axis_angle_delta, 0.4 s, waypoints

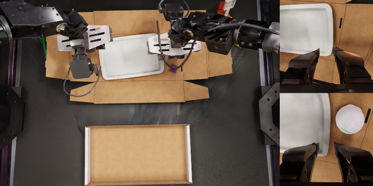R 183 -75 44, -2 18 -98, 12 -98 -18, 26. L 208 132 66, 5 -20 -98, -10 97 -20, 26. Camera -10 5 717, 12 0 -99, 0 -100 0

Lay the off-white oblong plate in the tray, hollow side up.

right position: -0.1 0.1 0.2; rotation: 0.84 -0.27 0.48 0.4; gripper: 2.6
left position: 0.0 0.4 -2.0; rotation: 0.37 0.86 0.35 2.2; gripper: 2.6
